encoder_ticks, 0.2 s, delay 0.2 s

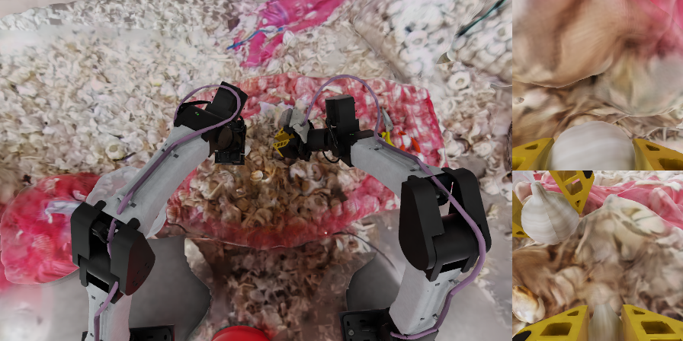R joints 10 125 80 -6 -53 -39, 465 -86 119, 24 85 -47, 95 -31 -8, 20. L joints -31 133 117 -55 5 -113, 451 18 127, 24 -25 -94, 96 -10 27, 44. Camera 143 -4 789, 34 -2 -94, -7 -100 0
2156,3469,2954,1982,1445,1601,20,1701,3563,3381,1426,2110,758,44

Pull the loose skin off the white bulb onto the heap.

2188,3377,2896,1927,1683,1711,0,1710,3515,3399,1389,2119,766,0
